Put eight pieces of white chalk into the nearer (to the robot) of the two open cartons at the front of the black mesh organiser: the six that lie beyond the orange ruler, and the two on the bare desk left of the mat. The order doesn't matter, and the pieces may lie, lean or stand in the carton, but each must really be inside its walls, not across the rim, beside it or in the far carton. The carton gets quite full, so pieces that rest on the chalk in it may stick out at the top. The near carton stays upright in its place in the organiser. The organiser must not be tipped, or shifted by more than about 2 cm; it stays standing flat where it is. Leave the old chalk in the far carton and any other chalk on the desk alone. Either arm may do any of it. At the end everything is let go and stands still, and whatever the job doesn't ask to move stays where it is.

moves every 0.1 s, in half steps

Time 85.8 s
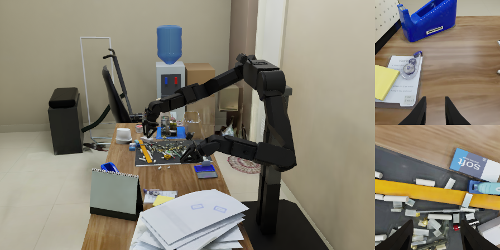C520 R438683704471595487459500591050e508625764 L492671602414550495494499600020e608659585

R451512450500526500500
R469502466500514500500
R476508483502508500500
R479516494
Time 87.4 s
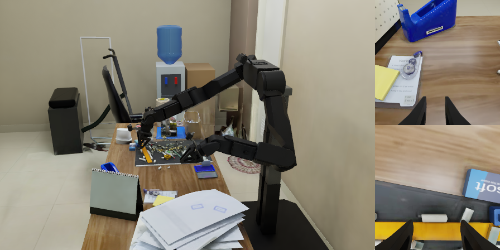C520 R431695696470595491469499595050e505625744 L492671602414550495494499600020e608659585

R495492487
R495490489
R495490493
R496494500
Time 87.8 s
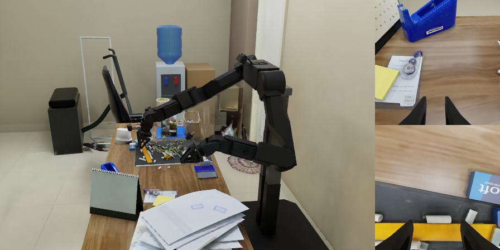C520 R431694695470595490469500595050e505625743 L492671602414550495494499600020e608659585

hold
hold
hold
R500518500
R502536502
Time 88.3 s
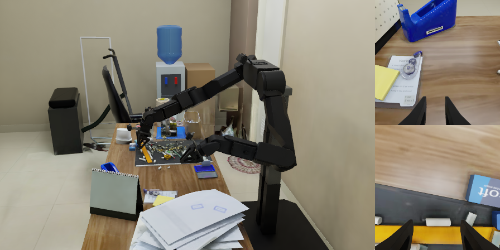C520 R429695695468594490469500595050e505625742 L492671602414550495494499600020e608659585

R506548505
R508550505
R511544507500504496500
R513536506501504494500
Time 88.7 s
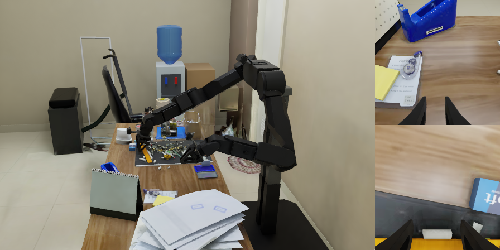C520 R429700695467594490469499595050e505625738 L492671602414550495494499600020e608659585

R514526504
R512518501
R510512499
R510512499
